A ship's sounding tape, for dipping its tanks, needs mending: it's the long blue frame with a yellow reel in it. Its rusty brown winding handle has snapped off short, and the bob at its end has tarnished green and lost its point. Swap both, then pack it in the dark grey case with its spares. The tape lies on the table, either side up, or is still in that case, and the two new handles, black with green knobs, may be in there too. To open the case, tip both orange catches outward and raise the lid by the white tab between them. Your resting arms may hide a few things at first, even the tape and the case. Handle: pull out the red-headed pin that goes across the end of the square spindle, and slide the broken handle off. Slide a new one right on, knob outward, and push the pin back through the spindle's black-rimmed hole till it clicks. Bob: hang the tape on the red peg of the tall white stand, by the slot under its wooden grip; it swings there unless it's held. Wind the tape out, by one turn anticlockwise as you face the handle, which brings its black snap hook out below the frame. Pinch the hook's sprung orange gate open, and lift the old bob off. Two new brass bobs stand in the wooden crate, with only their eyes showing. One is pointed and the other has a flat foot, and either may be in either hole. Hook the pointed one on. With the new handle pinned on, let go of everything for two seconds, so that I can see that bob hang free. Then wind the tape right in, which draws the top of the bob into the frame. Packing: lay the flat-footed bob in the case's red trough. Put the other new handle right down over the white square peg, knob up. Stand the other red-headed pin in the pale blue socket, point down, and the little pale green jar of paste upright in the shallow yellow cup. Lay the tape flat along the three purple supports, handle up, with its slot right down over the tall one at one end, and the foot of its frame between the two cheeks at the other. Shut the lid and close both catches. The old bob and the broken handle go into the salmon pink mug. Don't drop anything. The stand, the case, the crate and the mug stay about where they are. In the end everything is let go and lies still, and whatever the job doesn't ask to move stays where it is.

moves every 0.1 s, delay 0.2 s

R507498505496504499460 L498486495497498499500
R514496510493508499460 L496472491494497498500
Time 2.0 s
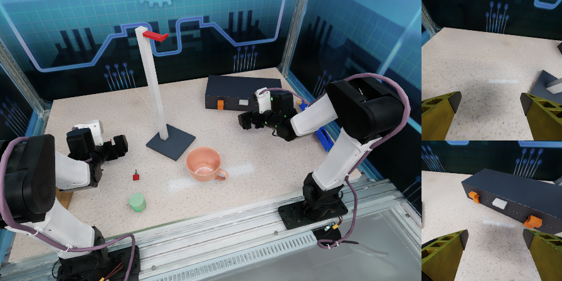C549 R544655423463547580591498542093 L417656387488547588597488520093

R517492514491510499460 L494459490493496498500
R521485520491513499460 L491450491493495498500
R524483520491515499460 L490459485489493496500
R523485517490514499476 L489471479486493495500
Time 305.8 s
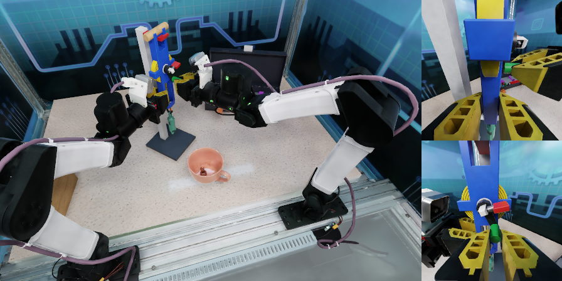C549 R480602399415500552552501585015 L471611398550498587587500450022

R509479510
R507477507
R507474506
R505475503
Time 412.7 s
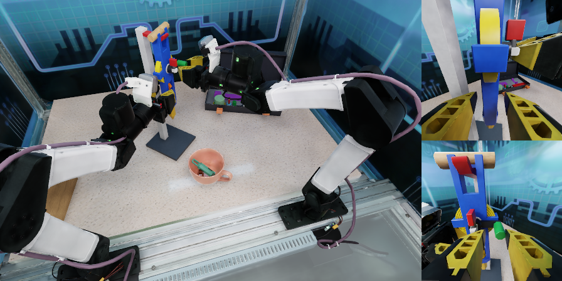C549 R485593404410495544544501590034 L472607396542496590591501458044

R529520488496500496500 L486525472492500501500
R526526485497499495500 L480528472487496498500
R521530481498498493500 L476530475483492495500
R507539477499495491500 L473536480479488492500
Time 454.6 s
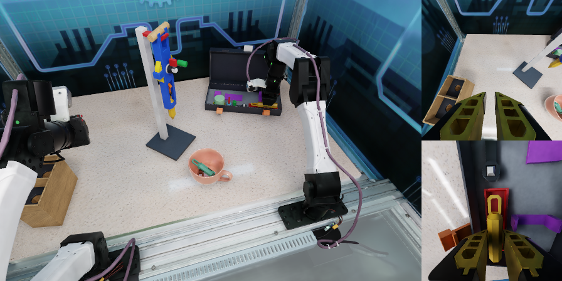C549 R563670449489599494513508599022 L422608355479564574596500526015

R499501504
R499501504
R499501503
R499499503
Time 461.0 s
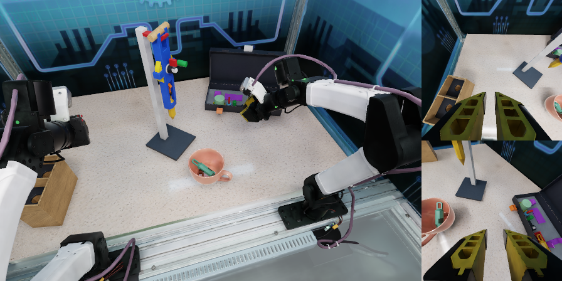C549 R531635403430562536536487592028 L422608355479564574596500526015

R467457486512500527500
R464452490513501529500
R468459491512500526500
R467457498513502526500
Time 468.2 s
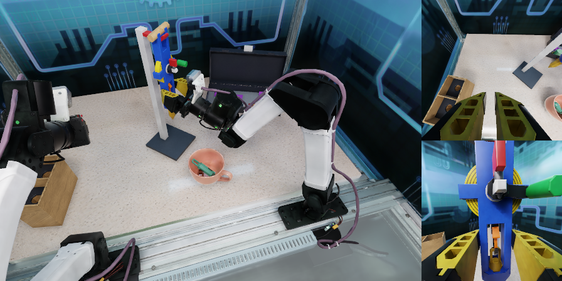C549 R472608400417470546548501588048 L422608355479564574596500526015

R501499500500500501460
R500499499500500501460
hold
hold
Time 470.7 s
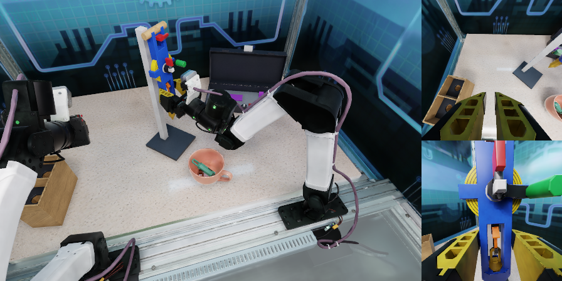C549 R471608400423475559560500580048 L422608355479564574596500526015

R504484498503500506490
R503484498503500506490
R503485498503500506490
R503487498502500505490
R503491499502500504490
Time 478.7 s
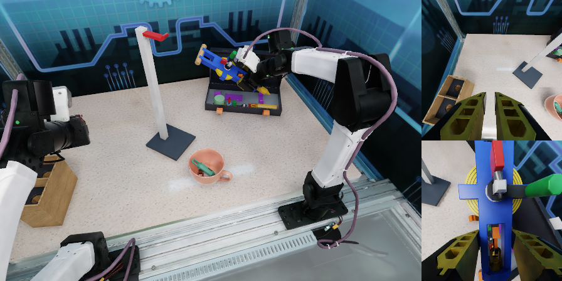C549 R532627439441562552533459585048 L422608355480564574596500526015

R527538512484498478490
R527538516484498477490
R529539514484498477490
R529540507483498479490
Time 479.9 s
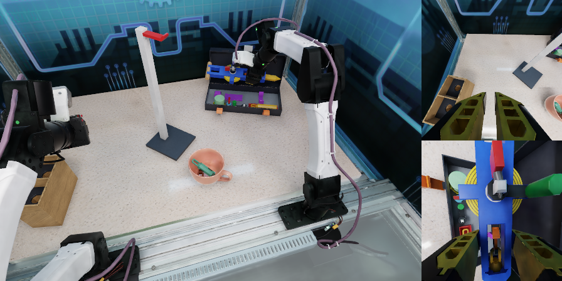C549 R543643465472585545514457589048 L422608355480564574596500526015

R509534486481499499490
R508533483481498500490
R508534482481498500490
R508533479481498500490
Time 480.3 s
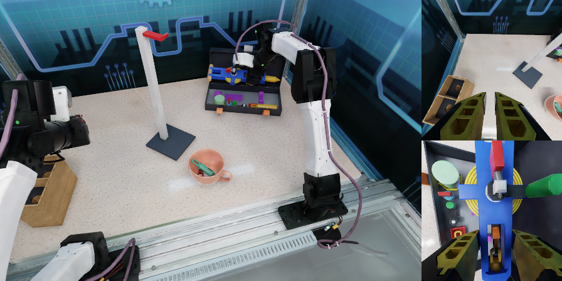C549 R544647470474587543514460590048 L422608355480564574596500526015

R508533478481499501490
R507532478481499501490
R506531480481498502490
R506532480481498502490
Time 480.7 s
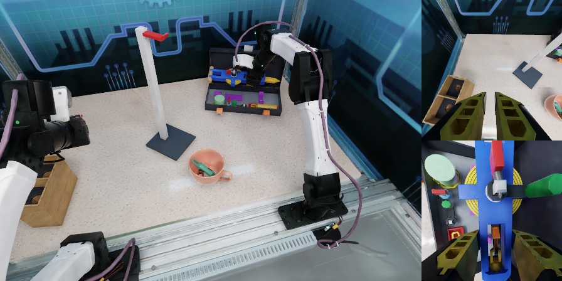C549 R545650471474588540514462591048 L422608355480564574596500526015

R506532478481498502490
R506530474481499501490
R506527473481498501490
R505524474482498501490
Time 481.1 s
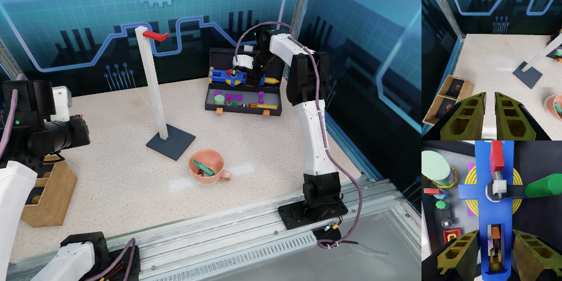C549 R545652473474588539514463592048 L422608355480564574596500526015

R505524475483498501490
R505525474483499502490
R506525473483499501490
R505521475485499500490
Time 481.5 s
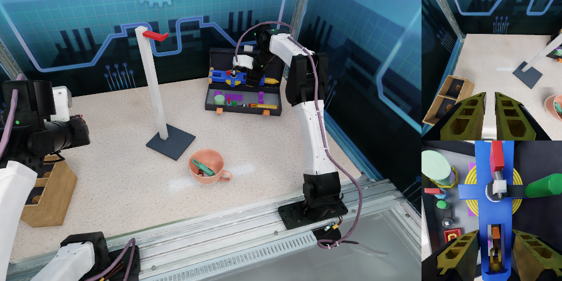C549 R545653472473589537513465593048 L422608355480564574596500526014

R504514478488499499490
R501506482491499499490
R500500485494499500490
R500500489495500500490
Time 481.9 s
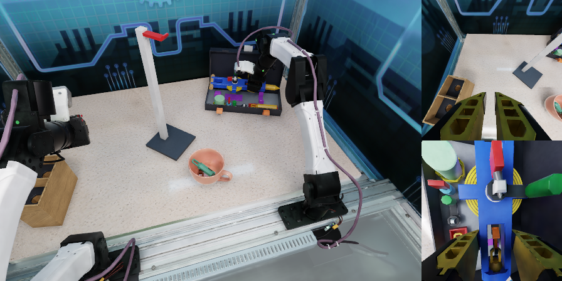C549 R547658469472592529513474596048 L422608355480564574596500526014

R500501491496500499490
R501500494
R500499497
hold
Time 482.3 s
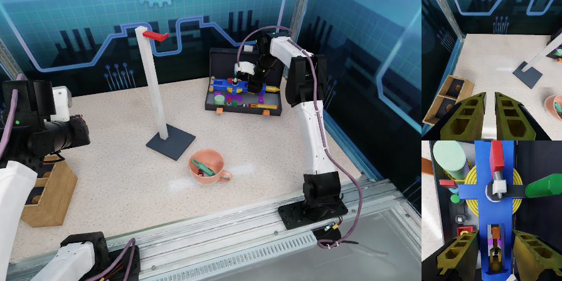C549 R547659466472593524513478597048 L422608355480564574596500526014

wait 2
R500503501
R501507502
R501509502499501500490
R500512502
R499515503
R499517503
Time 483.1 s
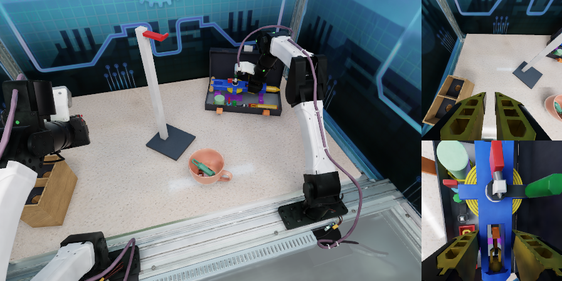C549 R547658466472593524513479597048 L422608355480564574596500526014

R499515503
R499516504499500500490
R499518504
R499517505
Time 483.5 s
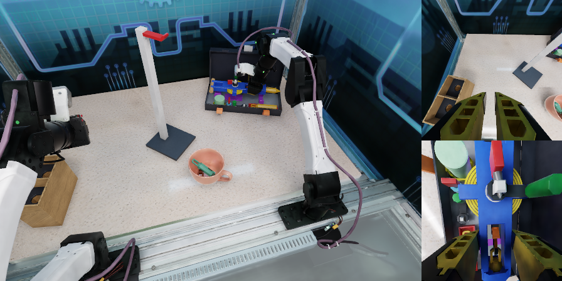C549 R547660466472593523513480597048 L422608355480564574596500526014

R499512505
R499507505
R499504506
R499504506
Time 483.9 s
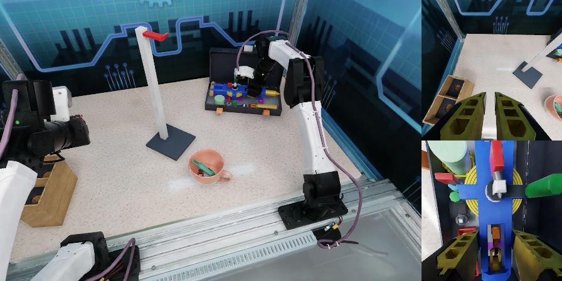C549 R547663465473594520512482598048 L422608355480564574596500526014

R499504506
R499504505
R499504504
R499503502
R500503500
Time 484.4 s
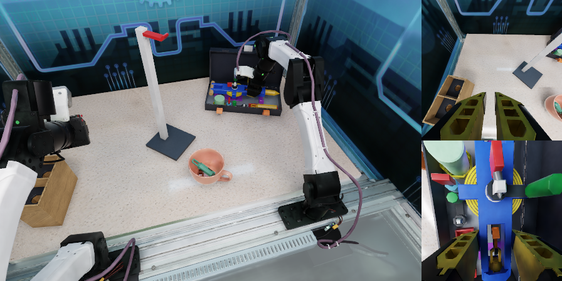C549 R547663467473594522513481597048 L422608355480564574596500526014

R500503499
hold
hold
hold
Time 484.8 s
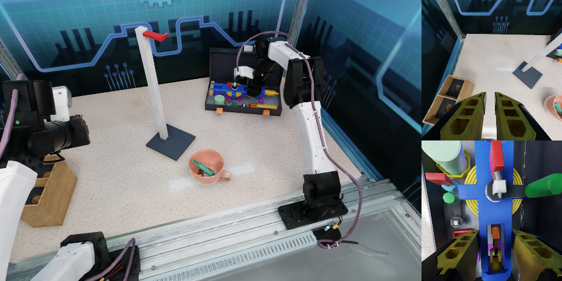C549 R547664467473593522513480597048 L422608355480564574596500526014

R500503499499500500490
R500505499
R500507499498500500490
R500508499
R500509499
R500506500498500501490
R499505500
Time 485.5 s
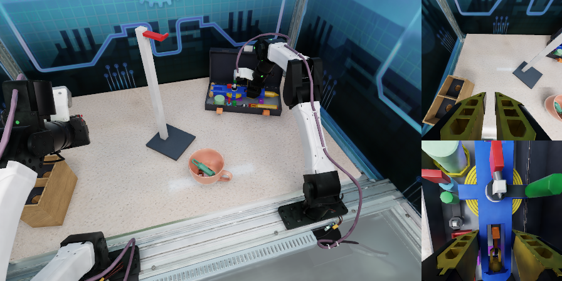C549 R547666467473594521513482598048 L422608355480564574596500526014

R499507500
R500505501
R500504501499500501490
R500506500
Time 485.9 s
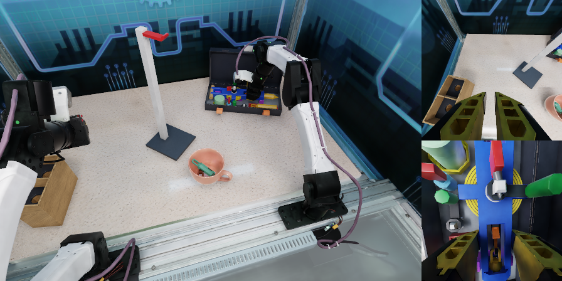C549 R546669467473594520512483598048 L422608355480564574596500526014

R500508500
R500504500
hold
hold
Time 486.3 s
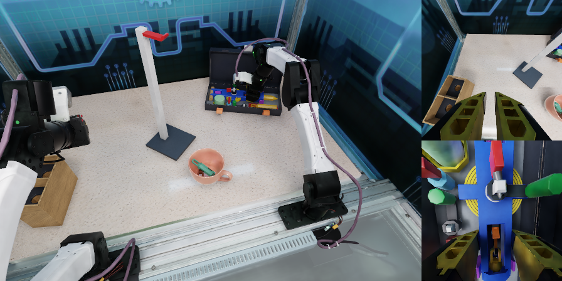C549 R546671467473594519512484598048 L422608355480564574596500526014

hold
hold
hold
hold
R501501499
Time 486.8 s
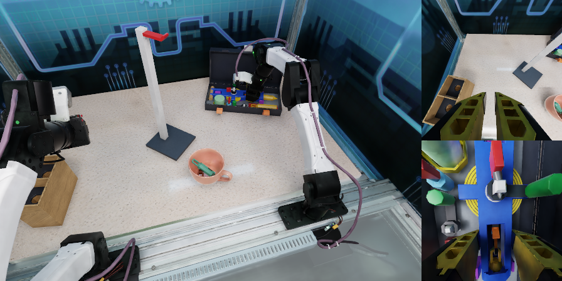C549 R546671467472594519512483598048 L422608355480564574596500526014

R501501499
R502501499
R502501499
R502501499
R502501499
R501501499498501500514
R501501499498501500507
R500501499499500500506
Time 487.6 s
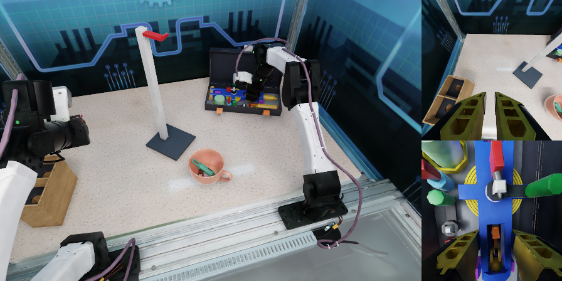C549 R546671467472594519513484598048 L422608355480564574596500526014

R502505496497500499500
R502508494497500498500
R502508495497500498500
R502508495497500498500
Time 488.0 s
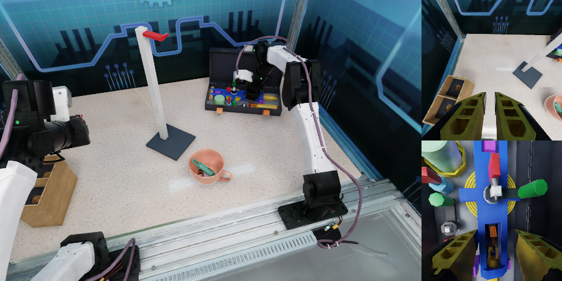C549 R546669468470593521513482598055 L422608355480564574596500526014

R502507495497500498500
R502507496497500498500
R502506496498500498500
R502503497
R502503496
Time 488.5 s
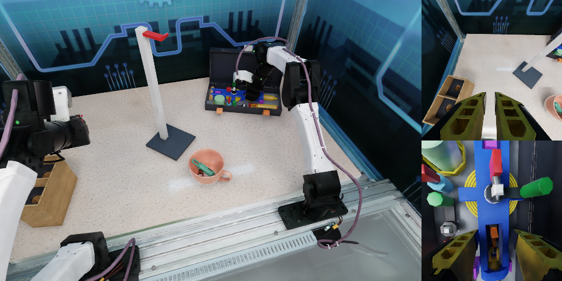C549 R546670468470593520513483598055 L422608355480564574596500526014

R502503497
R501503496
R501502496
R500502497
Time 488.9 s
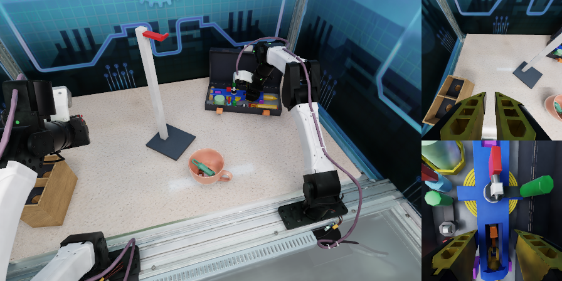C549 R546670468471594520513483598055 L422608355480564574596500526014

R500501498
hold
R499499501
R499499501
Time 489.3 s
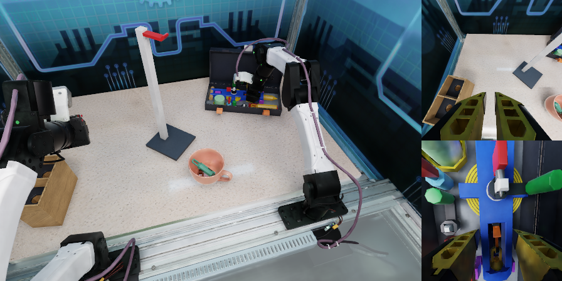C549 R547671467472594519513484598055 L422608355480564574596500526014

R499498501
hold
R499499501
hold
R499498501
hold
R500495500
R500491500502500500500
R501487500
R501483500503500500500
R500476499506500500500
R499470497508500500500
R499461494511500499500
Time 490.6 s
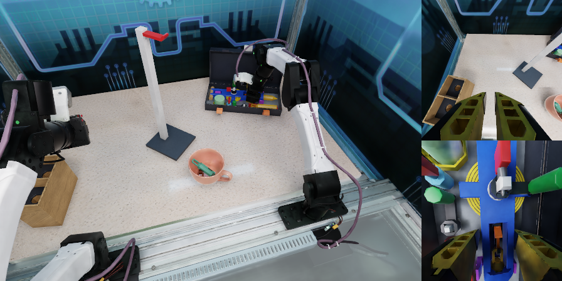C549 R547672467472594518513485598055 L422608355480564574596500526014

R500453493514501499500
R499448493515503500500
R497444492515506502500
R494446496514512506500
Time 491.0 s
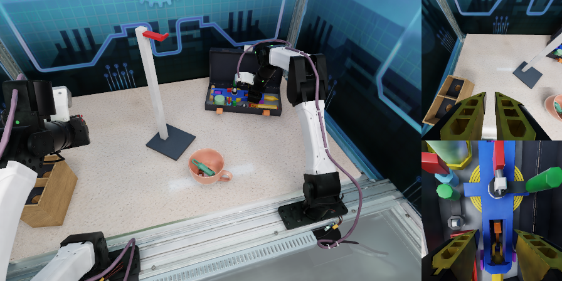C549 R548668464474593525513477597055 L422608355480564574596500526014

R492449505515517510500
R491451512516521512500
R491451514517524514500
R491449514517525514500
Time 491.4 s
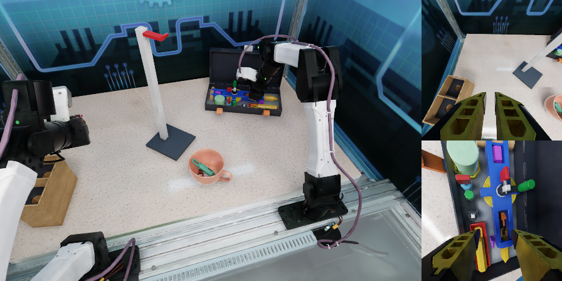C549 R548659458474591532523474594055 L422608355480564574596500526014

R490445514518525515500
R490443516519525516500
R491443515519526516500
R492443515518526516500
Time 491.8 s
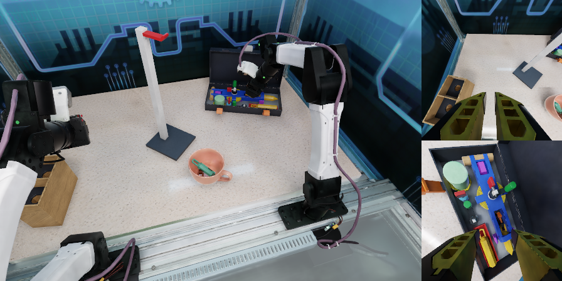C549 R547652457474586543546471584055 L422608355480564574596500526014

R493443514518526516500
R494442513518526516500
R495442512519526516500
R495443516519527517500
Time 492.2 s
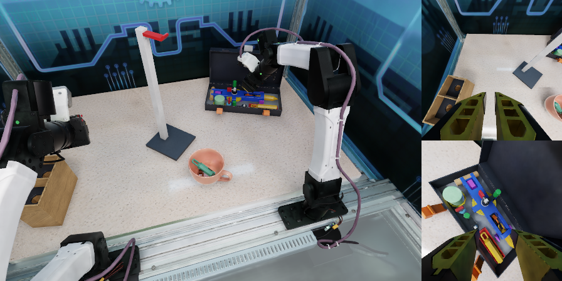C549 R545645457477580555566471569055 L422608355480564574596500526014

R496445520519527517500
R498449528519527517500
R500451533519527517500
R500451538520527517500
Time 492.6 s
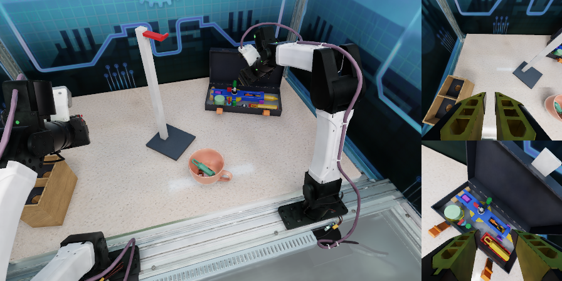C549 R544638458483574565583475550055 L422608355480564574596500526014

R498450542521527517500
R497454544520527517500
R497461541518525517500
R498465533516520514500
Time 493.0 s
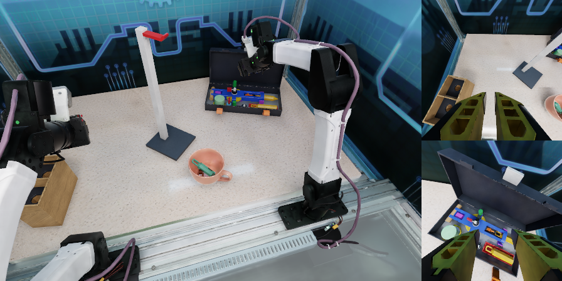C549 R544631465492567574594481527055 L422608355480564574596500526014

R499466529516518512500
R498465527515516511500
R497465527515515511500
R497467524514513510500
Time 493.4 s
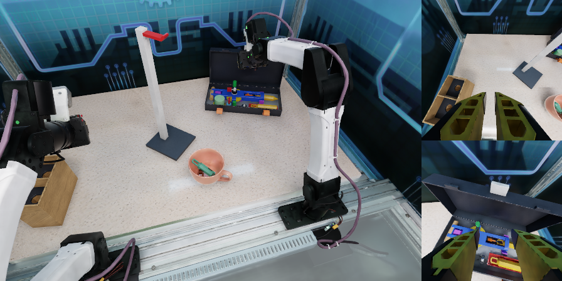C549 R545629471501562578599488508055 L422608355480564574596500526014

R498471521513513509500
R498473520512512508500
R497474519512511508500
R497475517511510507500
